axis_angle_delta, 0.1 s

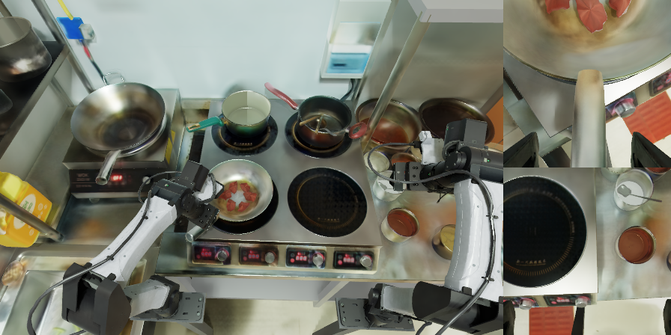R 270 -349 463, 44 -2 -90, -4 -100 0, 98. L 235 205 299, 26 -14 -95, -52 -86 -1, 62. Camera -131 45 1083, 57 3 -82, 4 -100 -1

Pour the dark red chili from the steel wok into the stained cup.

left position: -0.4 -0.3 -0.1; rotation: -0.54 0.49 -0.68 1.1; gripper: 6.1
